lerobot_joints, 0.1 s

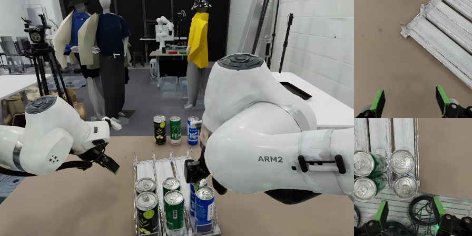R joints 20 -37 29 -150 10 129 29, 289 -100 186, 28 5 -96, 23 -97 1, 69. L joints -20 -17 -1 -158 0 171 14, 471 231 102, 47 -17 -87, -53 -84 -12, 81. Camera -153 -26 581, 90 2 -43, 1 -100 -2
{"right_j1.pos": 20.2, "right_j2.pos": -37.4, "right_j3.pos": 28.9, "right_j4.pos": -149.6, "right_j5.pos": 9.6, "right_j6.pos": 129.3, "right_j7.pos": 29.4, "right_grip.pos": 85, "left_j1.pos": -19.7, "left_j2.pos": -16.6, "left_j3.pos": -1.3, "left_j4.pos": -157.6, "left_j5.pos": -0.4, "left_j6.pos": 170.9, "left_j7.pos": 14.0, "left_grip.pos": 100}

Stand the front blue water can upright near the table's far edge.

{"right_j1.pos": 20.4, "right_j2.pos": -37.7, "right_j3.pos": 29.7, "right_j4.pos": -149.3, "right_j5.pos": 10.1, "right_j6.pos": 128.3, "right_j7.pos": 31.1, "right_grip.pos": 79, "left_j1.pos": -19.7, "left_j2.pos": -16.6, "left_j3.pos": -1.3, "left_j4.pos": -157.6, "left_j5.pos": -0.4, "left_j6.pos": 170.9, "left_j7.pos": 14.0, "left_grip.pos": 99}
